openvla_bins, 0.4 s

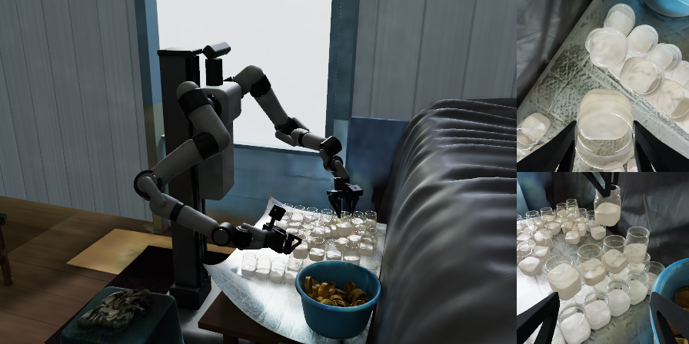R 109 217 1580, 74 4 67, 64 26 -72, 74. L 314 153 1722, 10 99 4, -94 11 -31, 45. Base. Camera 978, 0 -94 -34

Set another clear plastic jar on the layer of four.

128 128 128 128 128 128 209 118 131 92 126 135 133 109 128 128 128
